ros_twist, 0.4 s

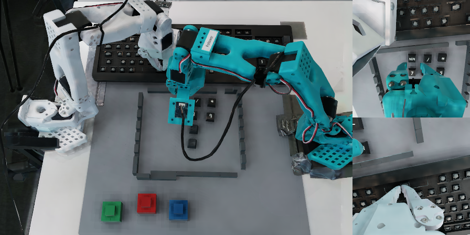R -147 -92 24, 0 0 -100, -15 -99 0, 0. L -75 -33 45, -3 -1 -100, 4 100 -1, 22. Camera 228 -9 582, -42 -5 -91, -8 100 -1

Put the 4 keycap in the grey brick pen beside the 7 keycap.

right_twist: {linear: {x: 0.000, y: 0.000, z: 0.000}, angular: {x: 0.00, y: 0.00, z: 0.00}}
right_gripper: {position: 0.000}
left_twist: {linear: {x: -0.073, y: 0.115, z: 0.027}, angular: {x: 0.06, y: -0.02, z: 0.07}}
left_gripper: {position: 0.026}
